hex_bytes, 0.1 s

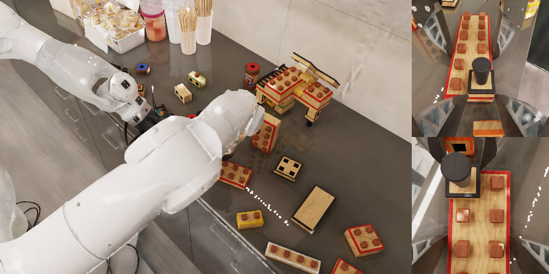R 12 791 535, -24 97 11, 41 0 91, 63. L -67 773 552, 66 70 -28, -39 0 -92, 30. Camera 807, 0 78 63, 100 0 0

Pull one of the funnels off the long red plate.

8098027F7800800800B7A7FC7FC7EA7F37DE7F3FFF
